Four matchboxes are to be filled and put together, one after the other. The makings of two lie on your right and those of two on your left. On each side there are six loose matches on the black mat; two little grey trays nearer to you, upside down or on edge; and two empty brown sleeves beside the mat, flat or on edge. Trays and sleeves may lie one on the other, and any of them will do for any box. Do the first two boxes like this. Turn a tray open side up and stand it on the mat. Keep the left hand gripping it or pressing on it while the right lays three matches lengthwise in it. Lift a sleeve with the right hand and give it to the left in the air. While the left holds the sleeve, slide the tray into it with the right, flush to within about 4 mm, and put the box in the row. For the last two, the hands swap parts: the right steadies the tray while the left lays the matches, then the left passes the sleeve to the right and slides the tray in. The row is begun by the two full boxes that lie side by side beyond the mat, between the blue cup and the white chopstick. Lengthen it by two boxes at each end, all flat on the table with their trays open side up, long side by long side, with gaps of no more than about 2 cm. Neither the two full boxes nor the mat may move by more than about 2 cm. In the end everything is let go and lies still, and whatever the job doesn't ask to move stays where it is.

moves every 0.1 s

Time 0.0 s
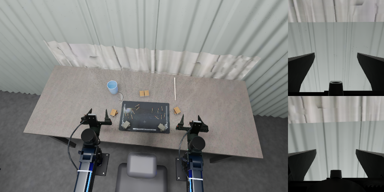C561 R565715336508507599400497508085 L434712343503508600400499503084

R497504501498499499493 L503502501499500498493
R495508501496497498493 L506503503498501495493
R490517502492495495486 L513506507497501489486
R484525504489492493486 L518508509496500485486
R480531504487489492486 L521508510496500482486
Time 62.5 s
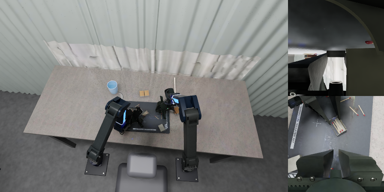C561 R521775367449586502495494600010 L498789365568553550441500580032

R526496507502523505500
R526496507501523505500
R526497507501523505500
R526496506501522505500
R527497506502522505500
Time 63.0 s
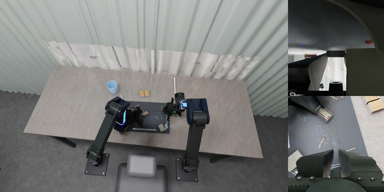C561 R534774368449583522530494595010 L498789365568553550441500580032

R527497506502523505500
R527497506502523505500
R527497507502522505500
R528499507502522505500
R529500506502523505500
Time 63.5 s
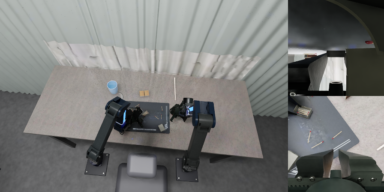C561 R545774369453579539558495581010 L498789365568553550441500580032

R529500505502523504500
R529500506502523504500
R519499505502515503500
R516501505501513503500
R516503503501513503500
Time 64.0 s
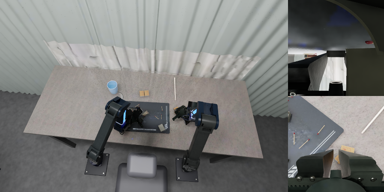C561 R557775370463576553580497560010 L498789365568553550441500580032

R518505502501514503500
R511503502501509502500
R507503502501507502500
R507505501501507502500
R508507500500507501500
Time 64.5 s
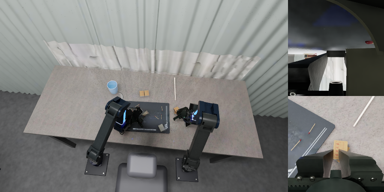C561 R561777370469575558587499549010 L498789365568553550441500580032

R508506501501507501500
R506504501501506501500
R505505501501505501500
R503506501501504501500
R502504500
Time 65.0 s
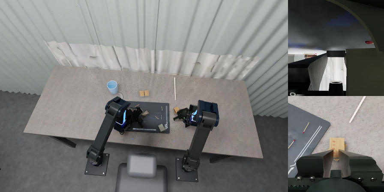C561 R563780371472575560590499543010 L498789365568553550441500580032

hold
hold
hold
hold
hold
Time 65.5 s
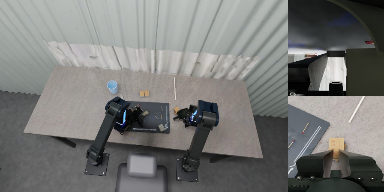C561 R563780371472574561591499542010 L498789365568553550441500580032

hold
hold
hold
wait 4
R500501500500499500540 L500500500
R500501500500500500540 L500499500
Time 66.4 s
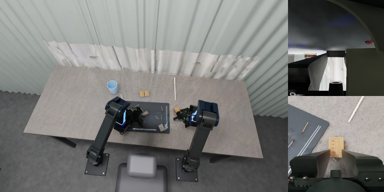C561 R563780371473574561591500541034 L498789365568553550441500580032

R500503500500499500530 L500498500
R500505501500499500512 L500497500
R500507500 L500497500
R499506501
R499506501
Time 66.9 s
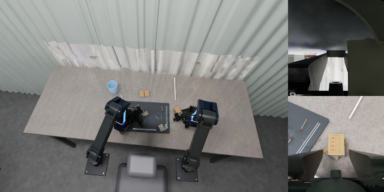C561 R564783370473575560591500541054 L498789365567554550440500580032

R500504502
R500504502
R499504502
R499503501
hold
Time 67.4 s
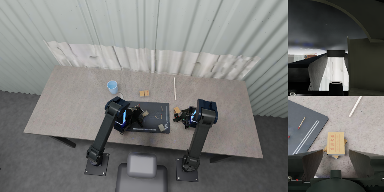C561 R564785370473575560591500541054 L498789365567555550440500580032

hold
hold
R499499501500499500493 L499499501500500500530
R499499500500499500493 L499498500500500500530
R499500500500500500486 L497493498501500500520
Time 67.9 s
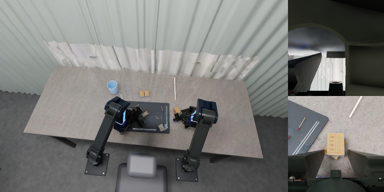C561 R564785371472575561591500542046 L497789364567556549440501580058

R499499500500500500486 L495488497
R500499500500500500486 L490480499502504499500
R499500500500500500486 L487474501502507498500
R499497499500500500486 L484471506501513498500
R500494499500500500493 L484471509500518499500
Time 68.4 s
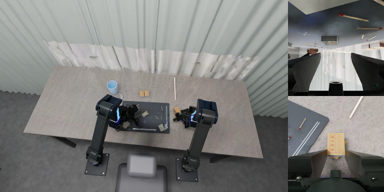C561 R564785371472574561591500542036 L491781365570555546445500584059

R500494500500500500493 L491481506500514499500
R497489500499498500493 L491484506499514499500
R495483499499496500490 L490482509499517499500
R485480499499489500490 L489479513501515498500
R477482499499484499490 L494487505500512499500
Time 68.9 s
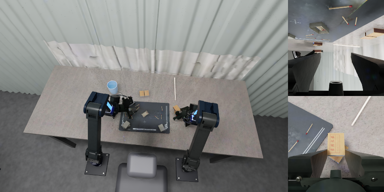C561 R560777371468575558587500549036 L484770372579554529465501594059

R469487499499480499490 L500495498499507499500
R466492499499479498490 L502496499500504499500
R464494499498478498490 L502496500
R464494500499478498490 L502496501
R465495500499478498490 L502496501
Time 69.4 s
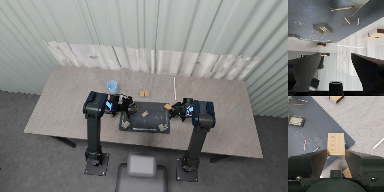C561 R544773373452576543566498575036 L484770372580555524469502595059

R465497499499478498490 L503496502
R465499498498478498490 L502497501
R465499498498479499490 L501498501
R465499498498479499490
R465499498499478498490
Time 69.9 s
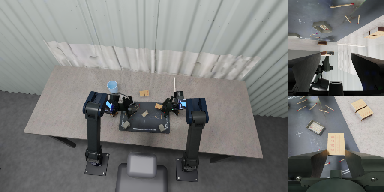C561 R527771374442578524536499593036 L484770372581554524470502595059

R465499498499478498490
R466500498498478498490
R466500498498478498490
R466500497498478498490
R468500496498479498490
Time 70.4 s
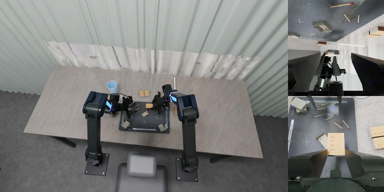C561 R510770376439579502501499600036 L484769372581554524470502595059

R472501496498482498490
R480502496498486498490
R485502497498489499490
R487501498499490499490
R488501498499491499490
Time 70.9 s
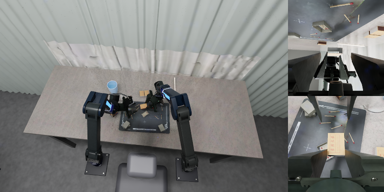C561 R501771376441580490482500598036 L484769372581554524470502595059

R490501498499493499490
R493502498499494499490
R495502498499496499490
R495501498499496499490
R494501499499495499490
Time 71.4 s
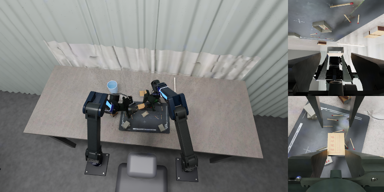C561 R496770376443580484473500596036 L484769372581554524470502595059

R493502499499495499490
R496502498499497499490
R499502498
hold
hold
R501502500
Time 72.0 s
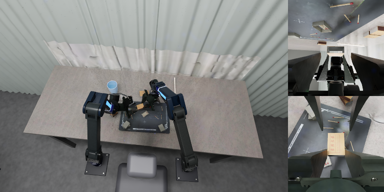C561 R494770375443580481470501595036 L484769372581554524470502595059

R501502500
R501502500
hold
hold
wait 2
L502501501500500500495
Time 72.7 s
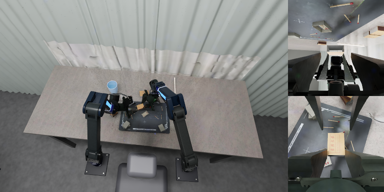C561 R495771375444581481470501595036 L485769372581554524470502595059

L505503501500499500495
L507504501500499500495
L506507501499499501495
L505507502499498502495
L504506502499498502495
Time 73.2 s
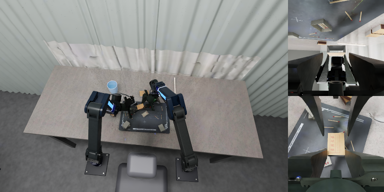C561 R495771375444581481470501595036 L488770373581553525470500596050

L504506502499498501495
L504507502499498501495
L503506501499499501495
L501504501499499501495
L499503501499499501495
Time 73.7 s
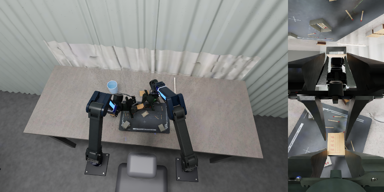C561 R495771375444581481470501595036 L490771373581553525470500595042

L498504500499499501495
L498504499499499501495
L498504499499499501495
L498503500499499501495
L499503500499499501495
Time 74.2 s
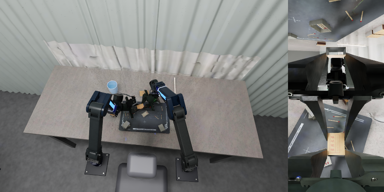C561 R495771375444581481470502595036 L490771373581554525470500595037

L499502500499499501495
L499502500499499501495
L499502500499499501508
hold
hold
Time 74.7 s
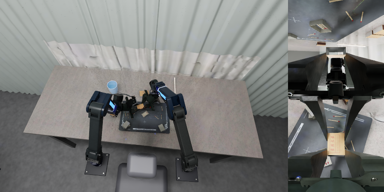C561 R495771375444581481470502595036 L490771373580554525470500595036

hold
R501497501500500500516 L499501499499499500490
R503494501500500500516
R508492501500498500511
R512491500500496500500 L501496500
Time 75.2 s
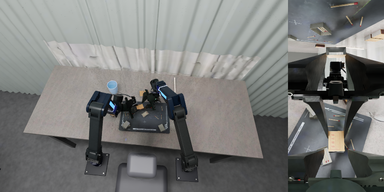C561 R497769376444581480468502595050 L489773373579556526468502595036

R514501495501491500500 L495496496501503501490
R515512490501487499500 L489497491501505502490
R511523488501485499500 L483498487500506504490
R508525488501485499500 L482499486500506504490
R506522490501487499500 L485499487500506504490
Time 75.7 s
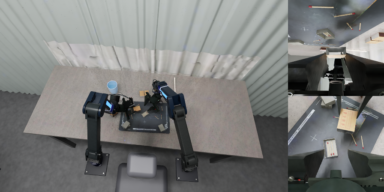C561 R502776372449581472451500587050 L482772369577560521473501596036

R504514493501491499500 L490499490500505502490
R502512494500494499500 L494498492500504501490
R501511495500495500500 L496498494
R501511495500495500500 L497497496500502501490
R500509496500495499500 L498497496
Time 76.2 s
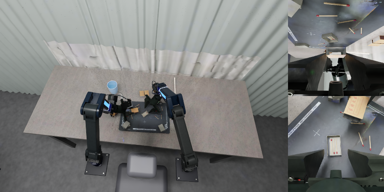C561 R503781371452582468444499583050 L479772366576563518477501597036

R500508496500496499500 L497498497
R500508495499496499500 L497499497501502501490
R500508496499497500500 L498498498
R500508496 L499498500
R499505497
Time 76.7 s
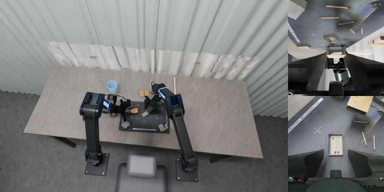C561 R503784370454582466441500580050 L478772365575563517478501598036

R499503498 L501498501
R499502498
R500502498
R500502498
R499502498
R499501498
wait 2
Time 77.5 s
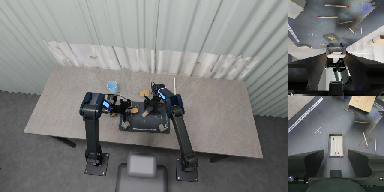C561 R503785369454582466440500580050 L478772366576563517478500598036

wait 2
R500502500500500500495
R500504500500500500495
R500508500500500500494
R500510500500500499494
R500508501500500500494
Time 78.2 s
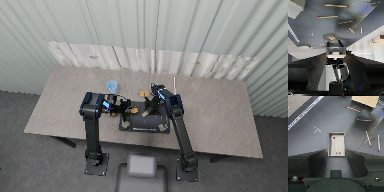C561 R503788369454582465440501580043 L478772366576563517478500598036

R500505502501500500494
R500501503501500500494
R500500502501500500494
R500500501500500500494
R500500501500500500494
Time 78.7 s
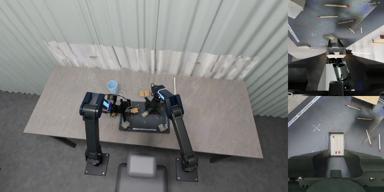C561 R503789369454582466440500580032 L478772366576563517478500598036

R500498501500500500494
R500497500500500500495
R500491500499502502495
R499484501498503503507
R497477503496508508500
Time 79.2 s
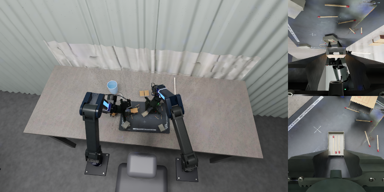C561 R503786369452581465441500581032 L478772366576563517478500598036

R496475504494511511500
R494475505493514514500
R492476506492515514500
R488479505493513513500
R487482504494511512500
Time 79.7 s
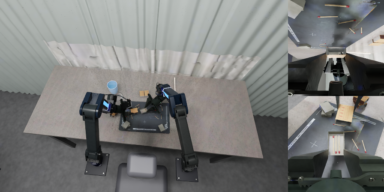C561 R500777371432566469458499591032 L478772366576563517478500598036

R489488502496508508500
R492492502498505505500
R495495502499502502500
R496495501
R497496501
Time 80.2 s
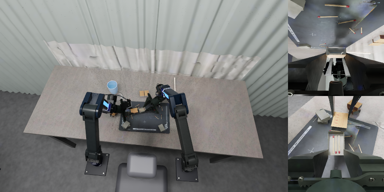C561 R498775371427563472463499593032 L478772366576563517478500598036

R498496500
R498497500
R498497500
R498497500
R499498500
hold
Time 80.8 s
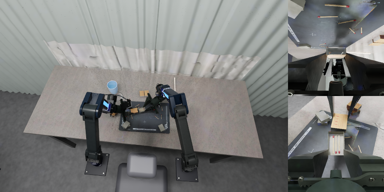C561 R497775371427562471463500593032 L478772366576563517478500598036

hold
R499499501499500502490
R497498501498500503490
R496500500
R496502498
R495502498
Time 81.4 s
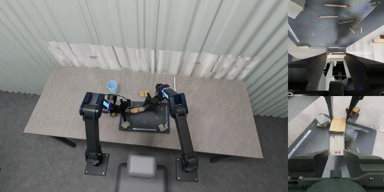C561 R496774371425560470463500593031 L478772366576563517478500598036

R495502498
R496504501
R497506503
R497507504
R497508504
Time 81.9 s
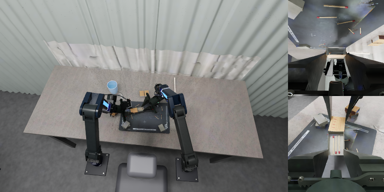C561 R494775372425559470463501593031 L478772366575564518478500597036

R498504502502503495490
R499500500504506491490 L501500498
R499498500506506488490 L501500498
R498498501505506489490
R497499501504505491490
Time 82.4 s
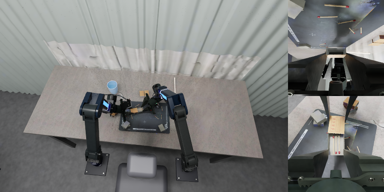C561 R494774371431569477469501595031 L478772366576563517478500598036

R496499501504505492490
R495499500503504493490
R494498499503504493490
R493498498503503494490
R493498498502503495490
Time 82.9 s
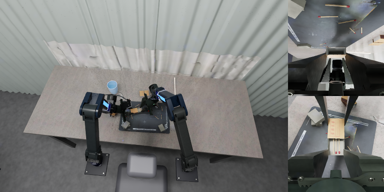C561 R491773369439578483476502597031 L478772366576563517478500598036

R494498499502503496490
R493499499
R493500500
R495500501
R498500501
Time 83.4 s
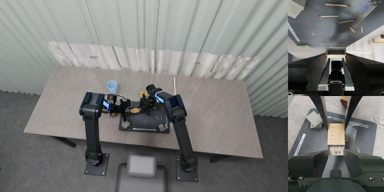C561 R489772368441579485477502597031 L478772365576563517479500598036

R499500502
hold
hold
hold
hold
R502500502500500500514
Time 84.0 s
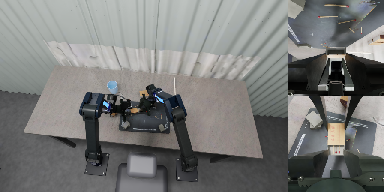C561 R488773368441580485478501597031 L478772366576563517478500598036

R503500502500500500510
R510502503502500499506
R516504504502500498500
R516504506503500494500
R513503505503500492500
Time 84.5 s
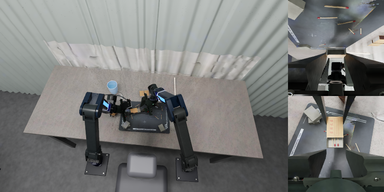C561 R492773370444582488479500598041 L478772366575564517478500598036

R506501506503500490500
R501501510503500490500
R498502509502499490500
R498505504501500489500
R496505499501501490500
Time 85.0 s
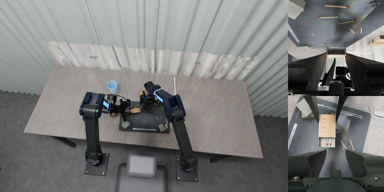C561 R491772374455589492477498597041 L478772366576563517478500598036

R493504497501501491500
R493504496500501493500
R495504497499501496500
R498505497
R498504498
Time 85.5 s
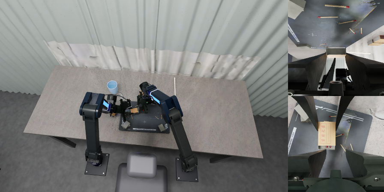C561 R487772373460591492478499597041 L478772366576563517478500598036

R496504498
R495504498
R497504498
R499503498
R500503498
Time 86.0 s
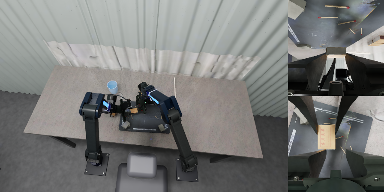C561 R485772373461592492478499598041 L478772366576563517478500598036

R500503499
R500503499
R500503499
R500503499
R500502499
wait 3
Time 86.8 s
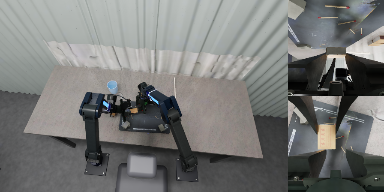C561 R485773373461592492478499598041 L478772366576563517478500598036

R500499499500500500510
R501498499500500500510
R503492500500499500506 L500499502500499500490
R506486500500497500500 L500500503
R512482499501492500500 L500501508500493500490
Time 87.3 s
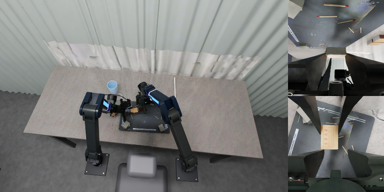C561 R486771372462592490476500597050 L478772366576563518477500597036

R517481498502488500500 L500502512500488500490
R521487495503483499500 L499504519499482500490
R522493492503479499500 L497504524499479500490
R523497489503477499500 L497504526500477500490
R524500488503477499500 L497504527500476501490
